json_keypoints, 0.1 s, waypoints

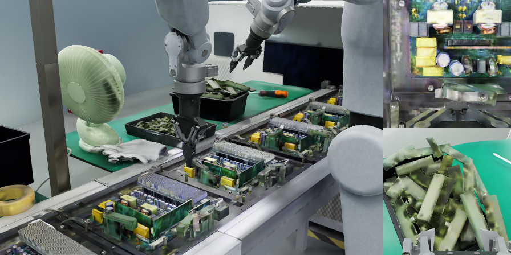R 578 -285 185, 61 -24 -76, -30 -95 6, 56. L 382 205 39, 0 0 -100, -100 0 0, 0. Camera -253 948 449, 61 -73 -31, -76 -64 0
{"right": {"points": [505.5, -256.5, 275.9, 589.5, -248.8, 182.5, 566.8, -321.0, 186.8]}, "left": {"points": [381.6, 204.9, 159.2, 371.5, 205.2, 39.2, 391.5, 205.3, 39.2]}}

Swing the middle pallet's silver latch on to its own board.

{"right": {"points": [515.5, -247.0, 270.1, 599.3, -240.7, 176.8, 576.6, -311.5, 181.3]}, "left": {"points": [378.9, 177.0, 158.9, 369.3, 176.7, 38.9, 389.3, 176.7, 38.9]}}
